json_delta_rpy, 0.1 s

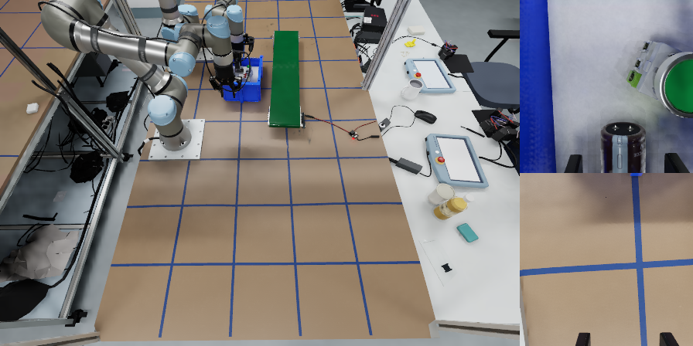R 274 -269 206, -1 0 -100, 100 -7 -1, 49. L 294 111 56, -1 0 -100, -6 -100 0, 56. Camera 429 -1117 995, -1 49 -87, 100 0 -2

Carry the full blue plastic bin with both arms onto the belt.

{"right": {"grip": 0.57}, "left": {"position": {"x": 6.9, "y": -2.1, "z": 19.3}, "rotation": {"roll": 0.0, "pitch": 0.0, "yaw": -2.9}}}
